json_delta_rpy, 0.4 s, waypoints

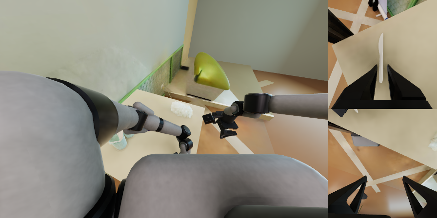R 344 -237 230, -2 1 -100, 100 1 -2, 90. L 185 13 46, -35 46 -82, 79 62 1, 25. Base. Camera 62 61 682, 69 -1 -72, 0 -100 1

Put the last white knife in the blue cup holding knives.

{"right": {"position": {"x": 0.1, "y": -0.1, "z": 0.1}}, "left": {"position": {"x": 0.1, "y": -1.7, "z": -3.0}, "rotation": {"roll": 0.0, "pitch": 0.1, "yaw": -0.1}}}
